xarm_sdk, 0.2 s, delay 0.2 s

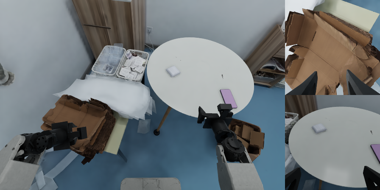R 450 -256 234, 93 -3 -36, -3 -100 0, 89. L 350 357 223, 43 -16 -89, -90 -15 -41, 41. Base. Camera 165 60 834, 52 0 -85, -1 -100 0
right.set_servo_cartesian([450.4, -256.0, 234.1, 179.6, -69.1, -1.4])
right.set_gripper_position(841)
left.set_servo_cartesian([349.9, 357.2, 223.0, -155.0, -12.0, -86.3])
left.set_gripper_position(391)
base.move(0.0, 0.0, 0.0)

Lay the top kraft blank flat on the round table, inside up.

right.set_gripper_position(840)
left.set_servo_cartesian([321.9, 386.0, 218.0, -160.7, -5.9, -96.7])
left.set_gripper_position(399)
